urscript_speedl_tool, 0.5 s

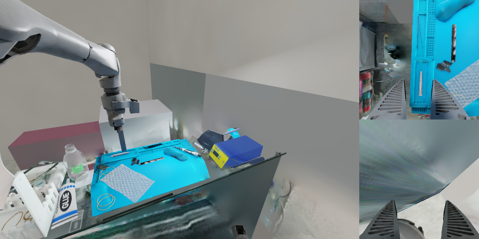R 254 865 390, -1 88 48, 100 1 0, 119. L -258 376 568, 0 100 4, 41 4 -91, 68. Base. Camera 436, 0 40 91, 100 -1 0

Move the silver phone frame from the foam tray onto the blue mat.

speedl(in_tool([0.000, 0.000, 0.000, 0.00, 0.00, 0.00]), a=5) # right
rq_move(3) # right
speedl(in_tool([-0.081, -0.110, -0.158, 0.28, 0.09, -0.32]), a=5) # left
rq_move(39) # left
set_base([0.000, 0.000, 0.000])
